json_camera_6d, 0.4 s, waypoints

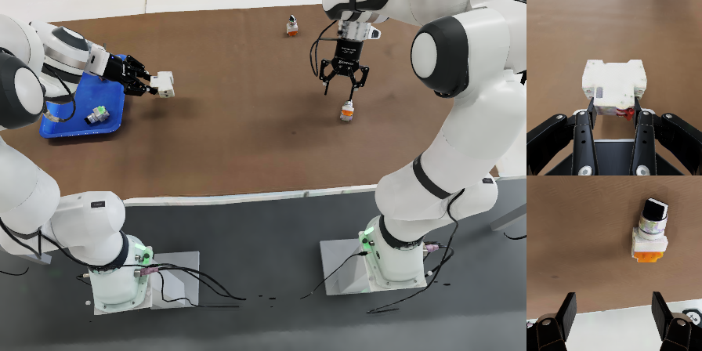R 233 -249 1083, -12 85 51, 97 21 -13, 73. L -350 -286 1109, 69 21 69, 16 89 -43, 46. Camera 967, -2 -43 -90
{"right": {"position": [0.233, -0.249, 1.083], "rotation": [0.217, -0.477, 0.852, 0.969, 0.210, -0.129], "gripper": 0.073}, "left": {"position": [-0.350, -0.286, 1.109], "rotation": [0.704, -0.409, -0.581, 0.161, 0.888, -0.430], "gripper": 0.046}}

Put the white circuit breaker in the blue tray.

{"right": {"position": [0.235, -0.256, 1.090], "rotation": [0.201, -0.469, 0.860, 0.973, 0.199, -0.119], "gripper": 0.073}, "left": {"position": [-0.426, -0.289, 1.117], "rotation": [0.679, -0.406, -0.612, 0.145, 0.891, -0.431], "gripper": 0.006}}
